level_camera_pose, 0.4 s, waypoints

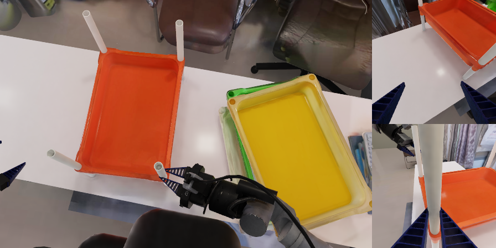R -65 891 126, -91 22 36, 37 0 93, 21. L -515 889 186, 50 59 63, 79 -1 -62, 103. Camera 1123, 0 95 30, 100 0 0
R484723282409522536537500593021 L371722297550559563579499438103

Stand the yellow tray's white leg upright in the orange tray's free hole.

R484723282409522536537500593060
